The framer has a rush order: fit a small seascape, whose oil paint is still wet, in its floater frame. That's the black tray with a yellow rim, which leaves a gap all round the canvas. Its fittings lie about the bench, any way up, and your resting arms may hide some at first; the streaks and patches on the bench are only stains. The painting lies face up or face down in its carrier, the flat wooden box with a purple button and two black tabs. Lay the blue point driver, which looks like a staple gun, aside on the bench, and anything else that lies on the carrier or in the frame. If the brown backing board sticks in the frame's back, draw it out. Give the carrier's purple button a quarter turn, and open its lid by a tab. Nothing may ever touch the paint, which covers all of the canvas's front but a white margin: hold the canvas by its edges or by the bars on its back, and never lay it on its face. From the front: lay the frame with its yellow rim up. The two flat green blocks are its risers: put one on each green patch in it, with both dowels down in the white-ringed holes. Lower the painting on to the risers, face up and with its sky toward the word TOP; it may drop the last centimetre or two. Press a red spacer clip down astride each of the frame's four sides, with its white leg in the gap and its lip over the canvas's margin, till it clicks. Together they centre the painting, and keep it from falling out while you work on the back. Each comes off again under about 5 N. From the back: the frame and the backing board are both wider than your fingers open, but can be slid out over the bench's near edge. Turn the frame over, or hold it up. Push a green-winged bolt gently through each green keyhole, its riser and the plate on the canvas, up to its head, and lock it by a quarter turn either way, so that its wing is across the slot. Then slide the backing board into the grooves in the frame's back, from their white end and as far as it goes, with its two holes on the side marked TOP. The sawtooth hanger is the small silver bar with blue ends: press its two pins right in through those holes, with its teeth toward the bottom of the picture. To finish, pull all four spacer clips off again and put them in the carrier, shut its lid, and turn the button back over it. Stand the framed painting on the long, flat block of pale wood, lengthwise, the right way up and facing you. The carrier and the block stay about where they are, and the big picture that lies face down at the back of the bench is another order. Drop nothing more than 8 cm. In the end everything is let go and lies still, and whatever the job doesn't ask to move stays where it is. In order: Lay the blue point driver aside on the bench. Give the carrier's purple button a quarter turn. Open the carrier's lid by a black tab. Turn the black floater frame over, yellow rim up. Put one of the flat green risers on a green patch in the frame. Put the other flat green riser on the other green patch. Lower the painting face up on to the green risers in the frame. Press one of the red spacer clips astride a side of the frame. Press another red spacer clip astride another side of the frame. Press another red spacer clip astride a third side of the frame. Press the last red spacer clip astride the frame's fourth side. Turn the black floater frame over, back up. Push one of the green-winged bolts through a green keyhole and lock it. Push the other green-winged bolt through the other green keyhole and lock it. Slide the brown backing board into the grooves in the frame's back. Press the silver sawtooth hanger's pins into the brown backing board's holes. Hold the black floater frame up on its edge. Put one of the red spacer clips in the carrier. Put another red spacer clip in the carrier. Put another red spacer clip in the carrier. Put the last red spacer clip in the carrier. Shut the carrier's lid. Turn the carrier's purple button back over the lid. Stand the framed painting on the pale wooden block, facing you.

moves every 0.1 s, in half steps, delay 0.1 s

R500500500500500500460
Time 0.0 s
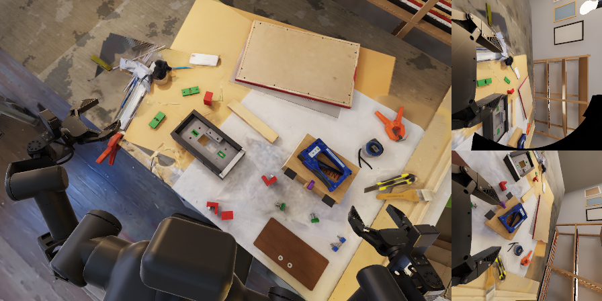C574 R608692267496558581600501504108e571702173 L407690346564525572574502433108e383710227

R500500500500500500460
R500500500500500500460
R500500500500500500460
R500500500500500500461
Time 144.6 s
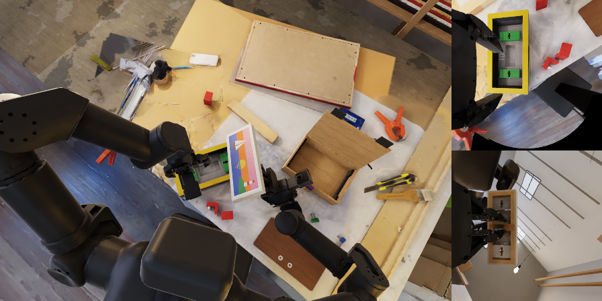C574 R512664290444421525493535594020e590686207 L468724296499600500405499468108e413594290

hold
hold
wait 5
L500474500
L500448500
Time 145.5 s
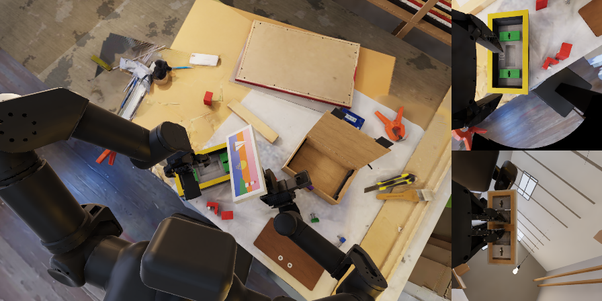C574 R512664290446420525492535593020e589687206 L468722296499600500405498468108e411593288

L504420504
L504404504
L506398506
L506398506
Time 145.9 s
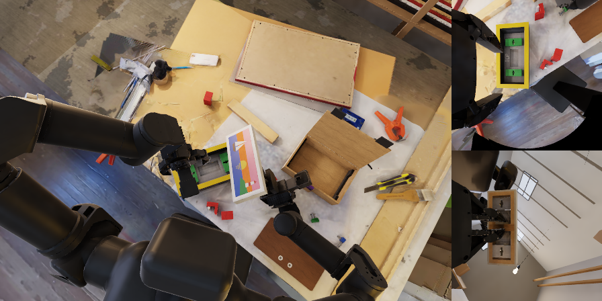C574 R512664290446420525492535593020e589687206 L467704296498600499405498468108e402588280

L506398506
L508396506
L506438506
L506480506
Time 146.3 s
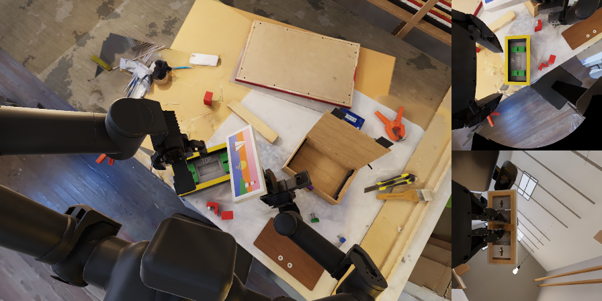C574 R512664290445420525492535593020e589687206 L468686296499600500405499468108e395585272

hold
hold
L528488496495504490500e495510512
L595452486484512465500e486532539
L656400479474516438500e474560565
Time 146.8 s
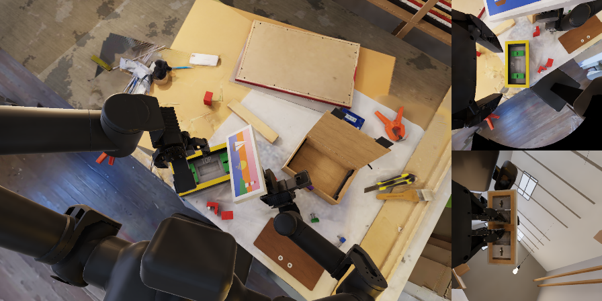C574 R512664290445420525492535593020e589687206 L477682295510599495404508472108e392589275

L665352488469516424500e468576570
L626338506472512426500e466576558
L571380516481504449500e476554537
L525448512491500479500e491524515
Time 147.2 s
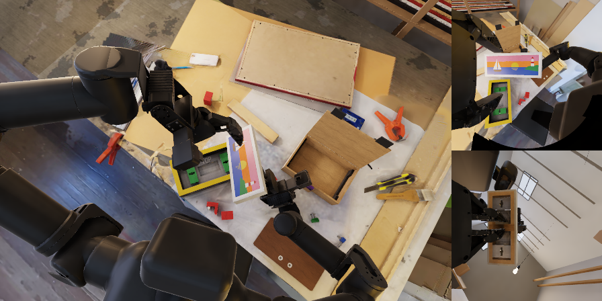C574 R512664290445420525492535593020e589687206 L503653294553581475416548475108e387600284

L506490502
hold
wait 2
L512514495
L523528489
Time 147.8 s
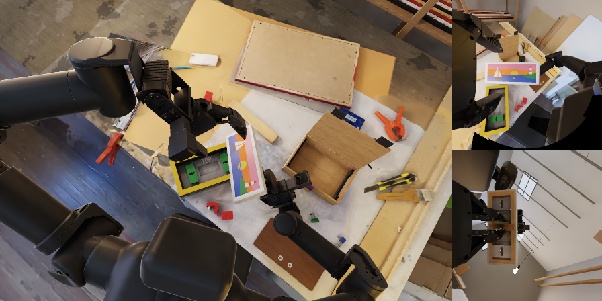C574 R512664290445420525492535593020e589687206 L504652294555579474417549474108e387602286

L529544484502500500500
L531546484
L525542485502500502500
L512524493
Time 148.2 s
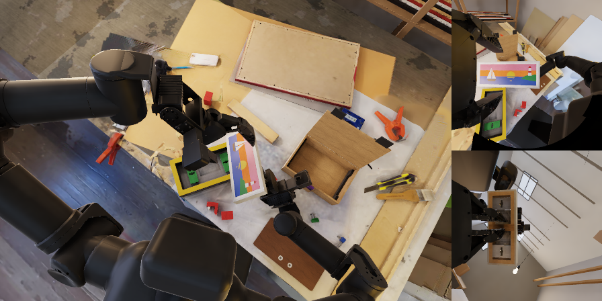C574 R512664290445420525492535593020e589687206 L510659292556579475418550474108e390601288

L508520492
L512522495
L512524493
L510520495
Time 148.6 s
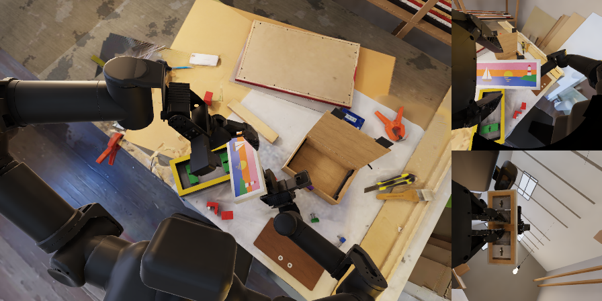C574 R512664290445420525492535593020e589687206 L513663291556579476418550474108e393601289

L508518494
L506514496
L504514496
L506514496
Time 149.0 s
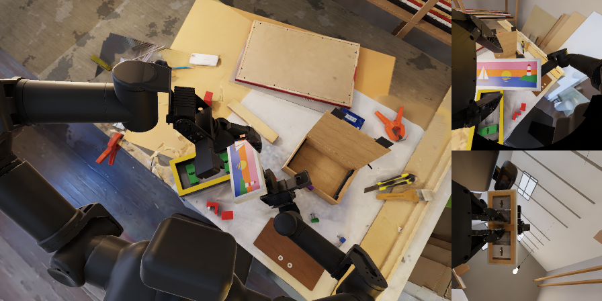C574 R512664290445420525492535593020e589687206 L515665290556579476418550474108e395601290

L506514496
L504512496
L502508498502500502460
L500504500502500500460
